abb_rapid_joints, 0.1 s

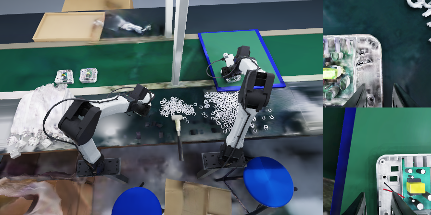R joints -16 124 93 -35 -12 -27, 497 -412 59, 44 10 -89, 23 -97 1, 27. L joints -38 101 54 -19 0 0, 300 75 34, 32 -26 -91, -62 -79 1, 27. Camera -162 0 928, 46 -2 -89, -6 -100 -1
T_ROB_R: MoveAbsJ [-16.0,124.2,92.9,-34.6,-12.5,-26.7], vmax, fine, tool0;
T_ROB_R: g_MoveTo 27.3;
T_ROB_L: MoveAbsJ [-37.9,100.8,54.2,-19.2,0.4,0.1], vmax, fine, tool0;
T_ROB_L: g_MoveTo 27.3;

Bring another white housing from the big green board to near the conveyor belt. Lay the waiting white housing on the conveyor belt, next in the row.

T_ROB_R: MoveAbsJ [-16.2,126.8,92.3,-33.6,-12.6,-27.2], vmax, fine, tool0;
T_ROB_R: g_MoveTo 20.4;
T_ROB_L: MoveAbsJ [-37.9,103.3,55.1,-18.0,0.2,0.3], vmax, fine, tool0;
T_ROB_L: g_MoveTo 19.7;
